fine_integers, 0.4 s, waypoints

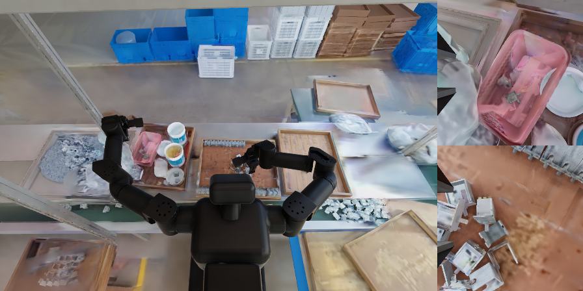R 398 -129 138, 1 10 -99, 90 43 5, 57. L 546 616 269, 22 18 -96, -92 -29 -26, 34. Camera -198 20 1274, 56 3 -83, 1 -100 -2
39813,-12932,13821,-16515,-26104,-1432,5713,54561,61607,26941,-23197,16816,-1078,3445

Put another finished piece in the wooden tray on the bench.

39723,-12834,12294,-16490,-26035,-1361,3394,54543,61603,26930,-23192,16815,-1068,3446
